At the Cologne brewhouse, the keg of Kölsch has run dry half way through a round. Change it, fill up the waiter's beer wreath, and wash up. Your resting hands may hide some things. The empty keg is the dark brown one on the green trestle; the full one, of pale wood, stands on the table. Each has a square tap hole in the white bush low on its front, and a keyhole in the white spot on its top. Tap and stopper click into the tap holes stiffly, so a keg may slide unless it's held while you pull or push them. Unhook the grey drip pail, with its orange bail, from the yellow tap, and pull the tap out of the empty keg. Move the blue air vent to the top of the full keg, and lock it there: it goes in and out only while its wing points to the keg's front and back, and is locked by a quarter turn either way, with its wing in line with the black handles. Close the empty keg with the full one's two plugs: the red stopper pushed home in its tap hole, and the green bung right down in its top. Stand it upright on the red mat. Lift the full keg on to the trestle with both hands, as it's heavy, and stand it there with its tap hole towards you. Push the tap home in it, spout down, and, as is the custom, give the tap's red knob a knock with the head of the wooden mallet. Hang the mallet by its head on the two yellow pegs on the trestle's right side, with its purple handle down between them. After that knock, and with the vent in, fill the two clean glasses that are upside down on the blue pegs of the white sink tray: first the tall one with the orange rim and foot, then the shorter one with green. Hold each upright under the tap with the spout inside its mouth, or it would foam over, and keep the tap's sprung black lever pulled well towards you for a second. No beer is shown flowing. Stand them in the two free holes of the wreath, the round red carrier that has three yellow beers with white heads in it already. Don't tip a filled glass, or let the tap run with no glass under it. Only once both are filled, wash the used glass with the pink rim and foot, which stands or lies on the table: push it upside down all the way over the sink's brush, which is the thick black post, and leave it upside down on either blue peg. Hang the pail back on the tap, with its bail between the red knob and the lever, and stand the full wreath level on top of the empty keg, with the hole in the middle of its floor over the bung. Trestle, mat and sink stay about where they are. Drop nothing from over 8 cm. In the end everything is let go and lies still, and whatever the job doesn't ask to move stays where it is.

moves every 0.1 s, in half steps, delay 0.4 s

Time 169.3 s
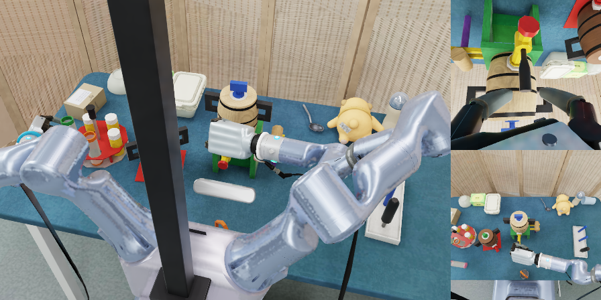C546 R500700447500565576400496503029e591635389 L381732495574542553438512577037e369664388

L504502516499498496490
L500500510
L501498506
L499498504
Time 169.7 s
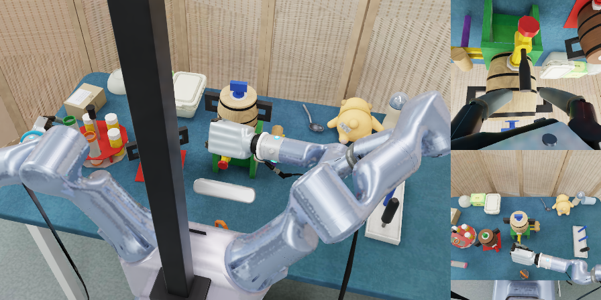C546 R500700447500565576400496503029e591635389 L381733498574540554437515576037e370665390

L499498504
L501496504
L501496504
L500498502
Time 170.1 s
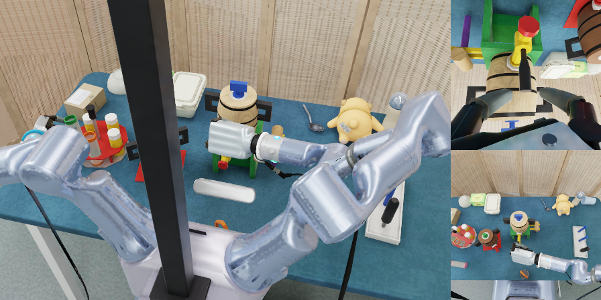C546 R500700447500565576400496503029e591635389 L382734499574539554437516576037e370665392

hold
hold
hold
L500504500
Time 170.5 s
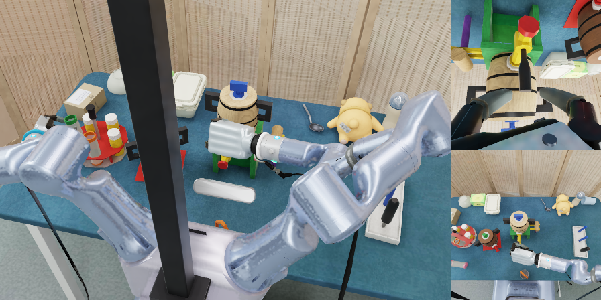C546 R500700447500565576400496503029e591635389 L382734499575539554437516576037e370666392

L500510500502500500490
L500512500
L500514502
L499512502501498498490
L500508502
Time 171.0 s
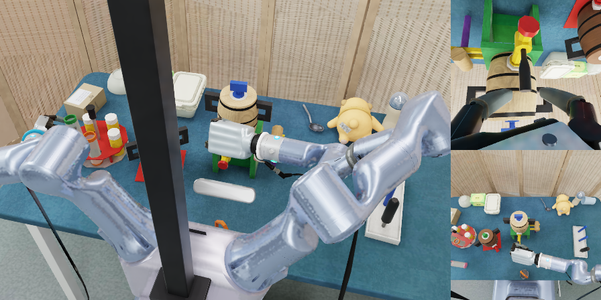C546 R500700447500565576400496503029e591635389 L381734499574539555436516576037e370666392

L499508504502500500490
L496508507505500503490
L500510502506500507490
L503510497508500508490
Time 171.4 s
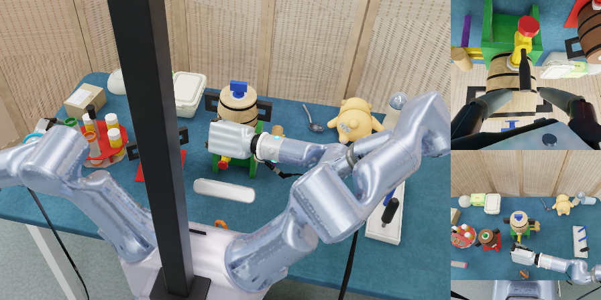C546 R500700447500565576400496503029e591635389 L381737499574538555436516575037e372669392

L503508495507500504490
L504512493508500506490
L506514492508500508490
L506512492508500506490
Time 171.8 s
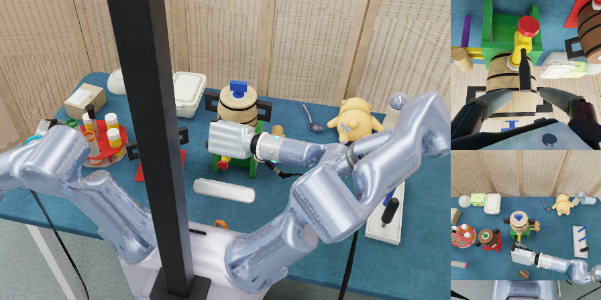C546 R500700447500565576400496503030e591635389 L381739500573538556436512576037e374672392

L503512495
L503514497503500503490
L503514497
L501514498
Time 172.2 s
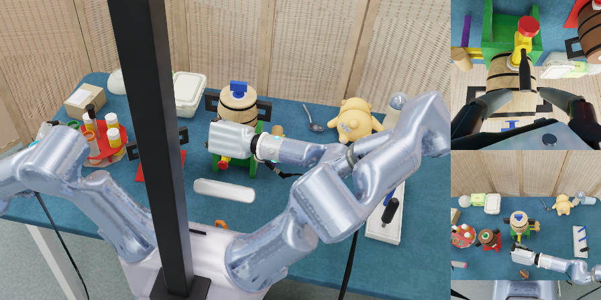C546 R500700447500565576400496503030e591635389 L382740499572538559435504576037e376676391

L502514500
L502514500
L501514498502500501490
L501514498
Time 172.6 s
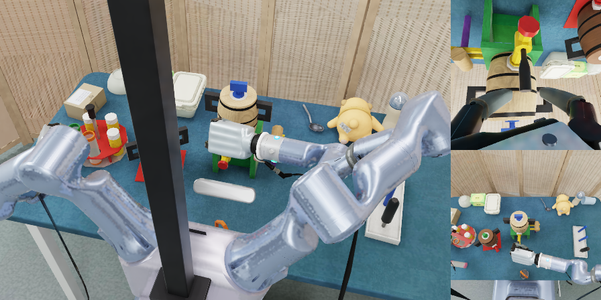C546 R500700447500565576400496503030e591635389 L382743498571538559435501576037e378679392

L503514497
L502508500
hold
hold
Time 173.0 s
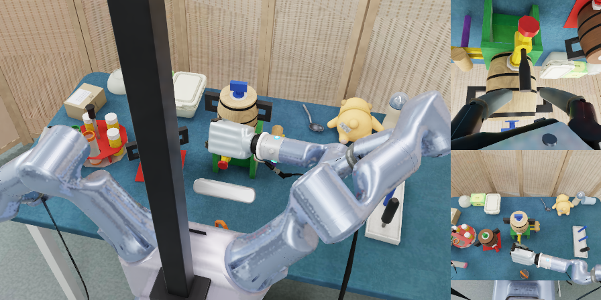C546 R500700447500565576400496503030e591635389 L382745498571538560435500576037e380680393

L501502498
hold
hold
hold
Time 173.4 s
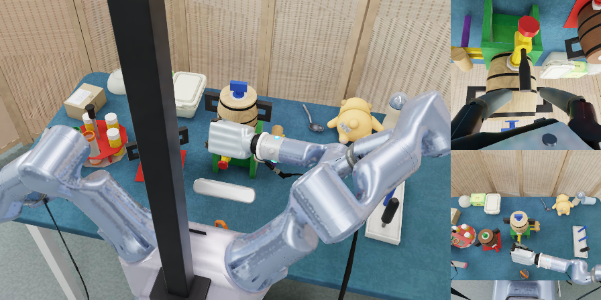C546 R500700447500565576400496503030e591635389 L382746498571538560435500576037e381681394

hold
L502502500500500500521
L500504500500500500521
L500502500500500500513
L498500500500500500505
L480486484
L459478467
L452484456496510511507
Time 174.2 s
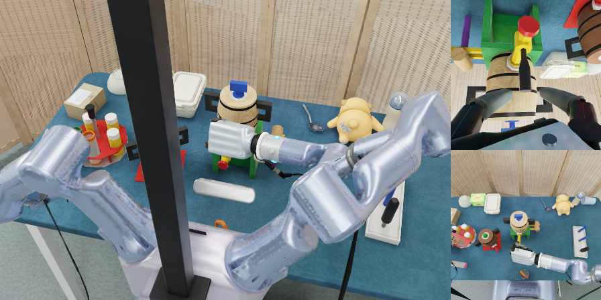C546 R500700447500565576400496503030e591635389 L382747498571538560435500576043e381682393

L464492453491522521507
L480496458490528525505
L484498461490530525500
L493500461490532527500
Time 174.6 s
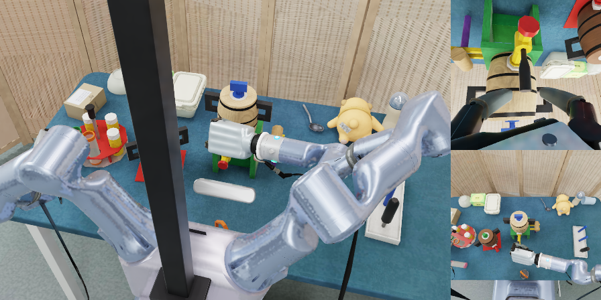C546 R500700447500565576400496503030e591635389 L379744494572538559437500577046e377678391

L493500463490530529500
L497498464490530525500
L501498461489530523500
L503498462491532525500
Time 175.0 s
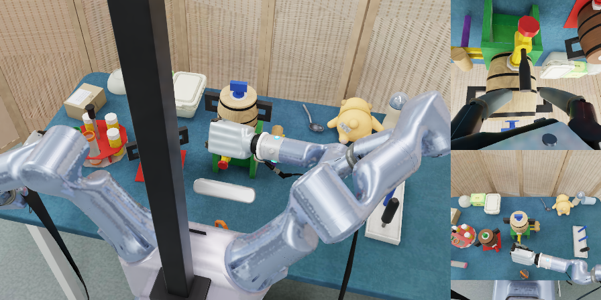C546 R500700447500565576400496503030e591635389 L375743486574553541453497588048e372670390

L506498466491532525500
L507500468491532525500
L507498468491532525500
L509500467491532525500e492470502
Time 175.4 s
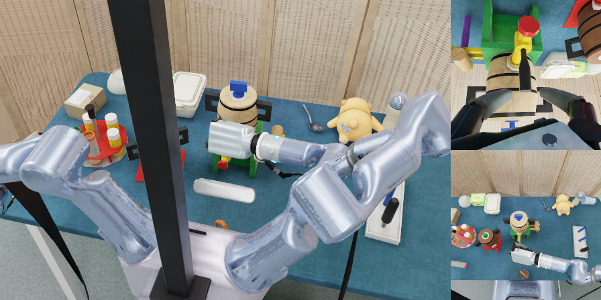C546 R500700447500565576400496503030e591635389 L375744478570568522473498596048e368661391

L509502469493532524500e494470501
L505504468493530524500
L502508467491530525500
L504508472493530522500
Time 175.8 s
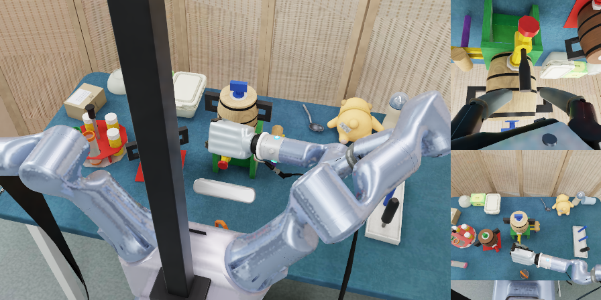C546 R500700447500565576400496503030e591635389 L376744471562579504492500600048e367655393

L501508477494526518500
L502506481495520515500
L498502492498510509500
L499504494497508505500
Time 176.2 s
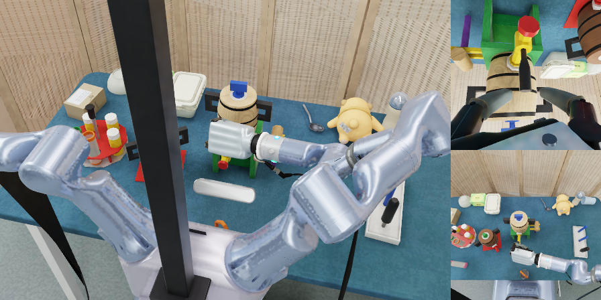C546 R500700447500565576400496503030e591635389 L378745465546588488514506599048e366649394

L498508490496510509500
L499508488496514511500
L499506488496514511500
L496506491496512509500
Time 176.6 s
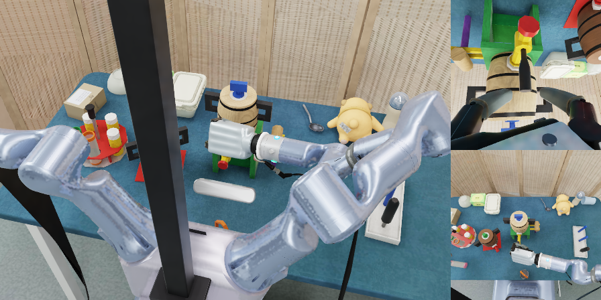C546 R500700447500565576400496503030e591635389 L378746461535591480526511596048e366646396

L499504496497506505500
hold
hold
hold
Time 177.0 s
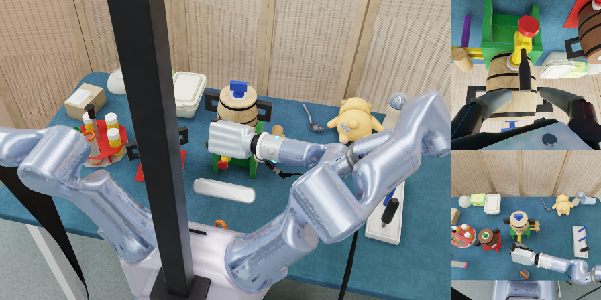C546 R500700447500565576400496503030e591635389 L378748458526593474534516593048e366645398

hold
R498498492488502511523 L503514497
R497498486478504520523 L506532492
R499498486475504523514 L512542489
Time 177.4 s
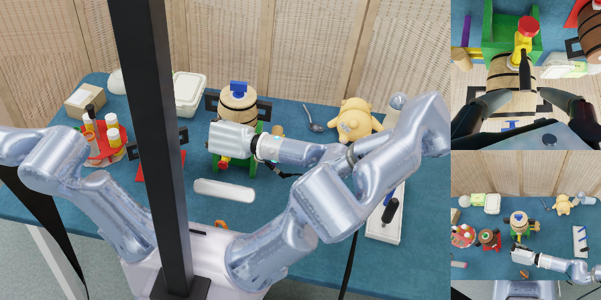C546 R500700447500565576400496503030e591635389 L378748458524593473535517592048e367645399

R499500486475504524505 L513542487
R499498486477504524500 L508530490
R498498484475504524500 L505518495
R498500484473504525500 L500508500502500500472
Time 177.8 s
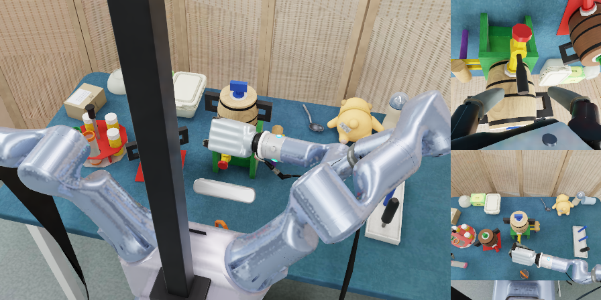C546 R499700445494573568401487506048e591634389 L378752457524593473536517592048e367647399

R496500484473504525500 L502504500502500500472
R496500484473504525500 L500500500500498500486
R496500482473504525500 L500500498500498498493
R498502484473504525500 L501474498500500498493
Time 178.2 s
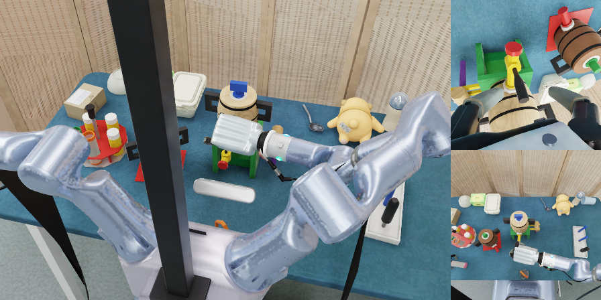C546 R499699442482582554405471513049e591635389 L380757456524593473536517592045e367652398

R496502482473504525500 L503448497500500498493
R496502484475504524500 L527446492495500495490
R496500482473504525500 L545456489491500490490
R498500482473504525500 L560468484489500486490
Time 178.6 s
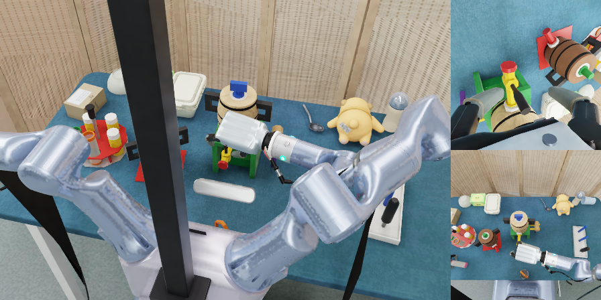C546 R498699439468587537412458524049e591637388 L380757456524593473536517592037e367651398

R496500482473504525500 L558472484489502488490
R496502482473504525500 L561474481489502486490e499478496
R496502482471504525500 L562476483490502486490e499482496
R496502484471506525500 L560476484491502488490
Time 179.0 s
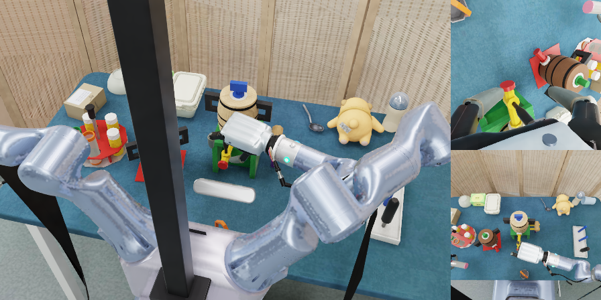C546 R498698436453586521422449535049e592640388 L387748453529590469537519591037e366642397

R496500484473506525500 L559476482489500486490
R496500482471504525500 L562474483489502486490
R496502484471504525500 L560476484489502486490
R496502484473506525500 L560476484489502486490
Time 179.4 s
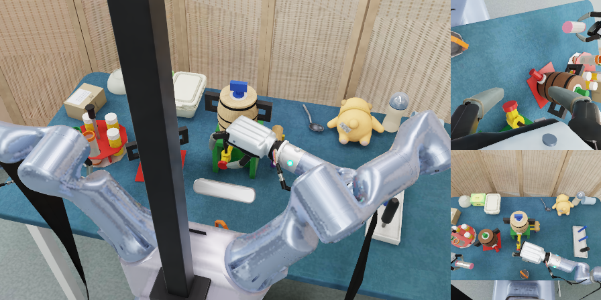C546 R497698433439579506433444548049e592645387 L400743449537585462541522589037e366637398

R496502482473506525500 L562476483490502486490
R496500482472504527500 L561476481490502486490e500494500
R496500482472504527500 L562476483489502486490
R496502484471506525500 L562476483489502488490
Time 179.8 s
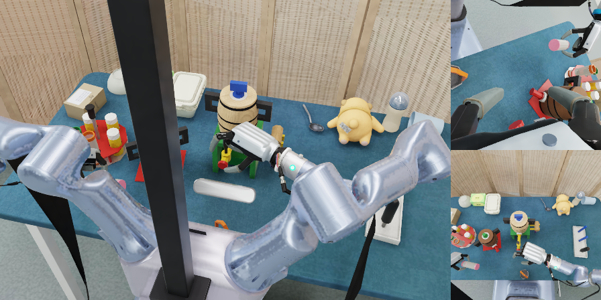C546 R497698430426566494445444562049e592650386 L412738446544577454544526586037e367634400

R496502482471506525500 L562476483489502488490
R497500488483502514500 L564474483490502486490
R497500495495500505500 L562474483490502486490
L564474483488502484490
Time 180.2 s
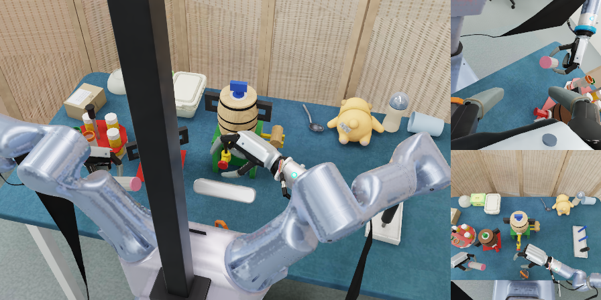C546 R496698427414549485457448574049e593655384 L424734442551569448548528583038e368632401

L564476483488502484490
L565476480489502486490e499514504
L565476480489500486490e499516502
L564476483490502486490
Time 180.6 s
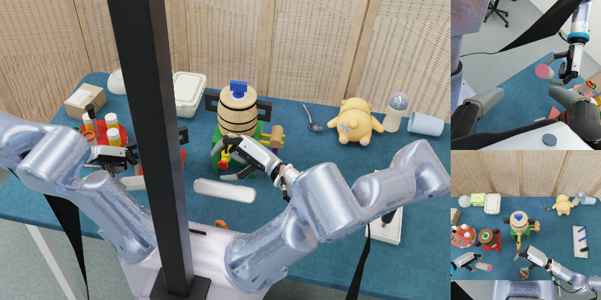C546 R496698425410540482463453580049e592658382 L437729438556560442552529580038e369632403

L564476483489502486490
L566474482488502484490
L566474482488502484490
L560476484490502486490
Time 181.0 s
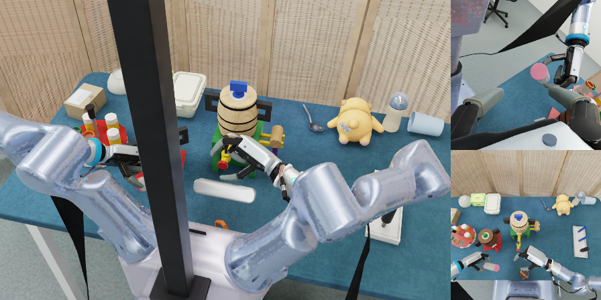C546 R496698425410540482463452580049e592658382 L449724434561549437555531578038e369634405

L554478485491500488490e500526502
L542482488491500490490
L523490494497500495490
L519492495497500497490
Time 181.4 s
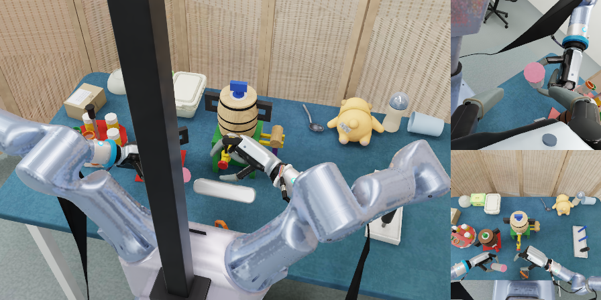C546 R496698425410540482463452580049e592658383 L461720430564538433559531574038e370637408

L523488494497500495490
L523488494497500495490
L519490495497500495490
L518492496497500495490
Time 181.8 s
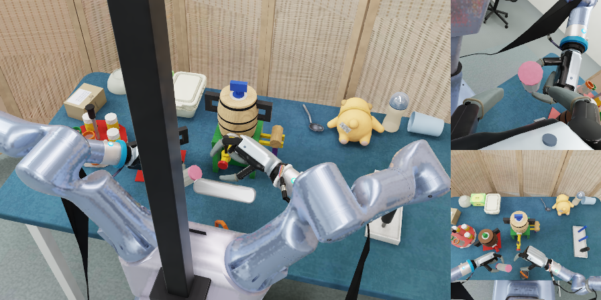C546 R496698425410540482463452580049e592658383 L468718429565532431561531573038e371640409

L516492496
L516492496497500497490
L516490496497500495490
L510494500
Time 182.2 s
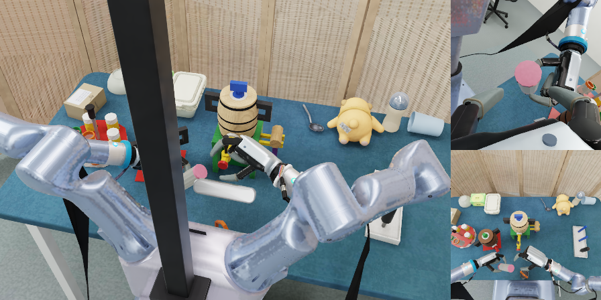C546 R496698425410540482463452580049e592658383 L472716427566529431562531572038e371643409

L506496501
hold
hold
hold
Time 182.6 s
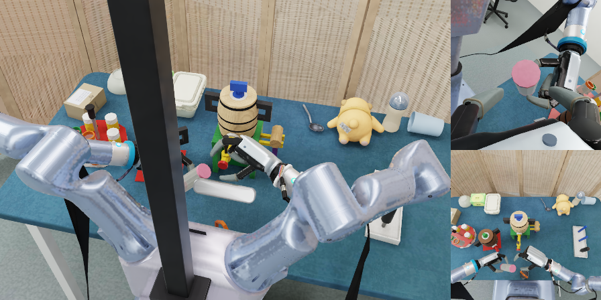C546 R496698425410540482463452580050e592659383 L474715427566526430563531571038e371644410

hold
R483508496
R466516494501502498500
R455518490
R455516490500500500500
R468510493
R481504498
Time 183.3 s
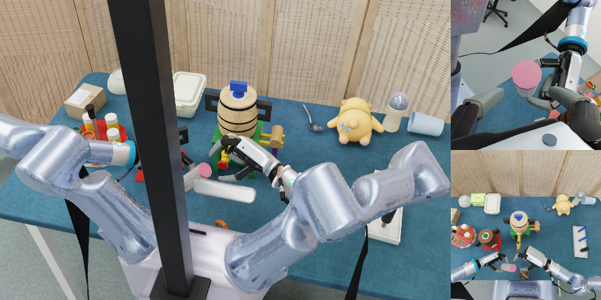C546 R494699424410541483463452580050e592660383 L474715427567526430563531571038e371644410

R494502501502502500471
R498500500502502500471
R498498500500500500486
R500500500500500500492
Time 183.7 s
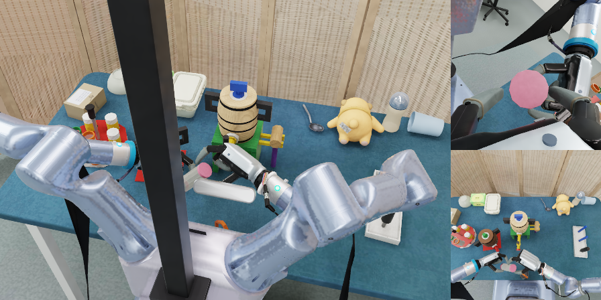C546 R486702423411541482462452580050e589666383 L475715427567526430563531571038e371644410

R500500502500500500492 L500500500500502500524
R500500500500500500492 L500500500500502500524
L500500500502500500513
L496504499500500502505
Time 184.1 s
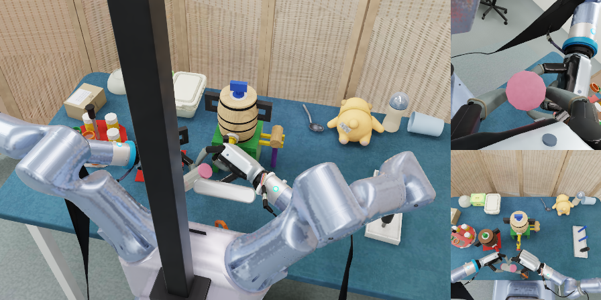C546 R486702423411542483463452580038e588667383 L475715427567526430563531571038e371644410

L483496516
L469490532
L459488543
L460486540
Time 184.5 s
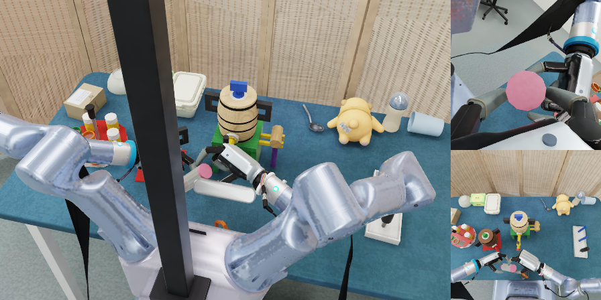C546 R486703423411542483463452580038e588667383 L475715427567525430563530571048e372643411

R527500500497504497490 L477492524
R555500499494510493490 L491500506
R575502496492514492490 L516524488508506500523
R577502496492514492490 L530548479515510503523
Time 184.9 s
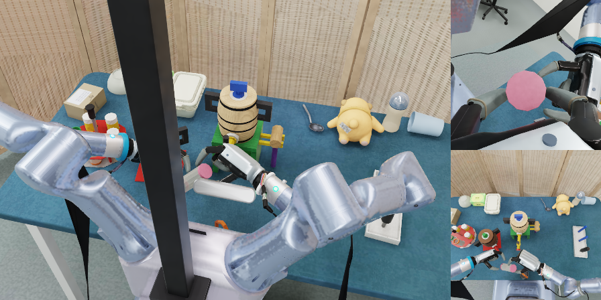C546 R486703423411542483463452580038e589666383 L469712433567524430563531571049e373638414

R571500497492514492490 L535552475515510501514
R571498497492514492490 L536550477515510501505
R576496498491514490490 L538554477516510500500
R574498499491512490490 L538550477515510501500e506576482
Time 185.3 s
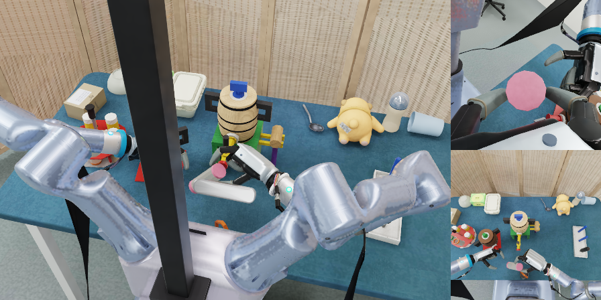C546 R496702422411544488467457584038e594661378 L469715434564529429565528570062e374639415

R572496499492514492490 L538552477515510501500
R574494499492514492490 L538556477519510502500
R572492499492514492490 L535552475515510501500
R572492499493514489490 L538550477515510501500
